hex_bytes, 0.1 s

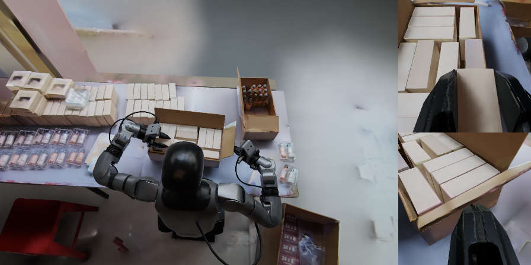R 167 926 404, -68 37 63, 68 -1 74, 0. L -124 885 412, 86 49 -11, -13 -1 -99, 33. Camera 1058, 1 89 46, 100 -1 0

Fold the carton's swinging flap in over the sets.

87C7A987988C77B7B2FFF76680785A8067FC807FFF
